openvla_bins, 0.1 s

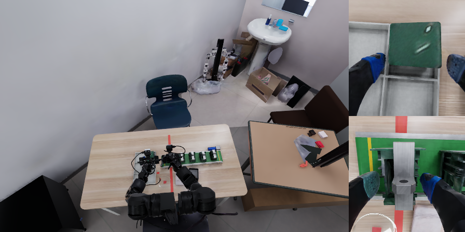R -28 327 1384, -1 25 97, 99 -11 4, 50. L -190 321 1414, -5 -18 98, 99 -10 3, 76. Camera 1396, -3 -57 -82

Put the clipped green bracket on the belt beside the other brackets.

128 129 128 127 128 129 174 128 128 131 128 128 128 207
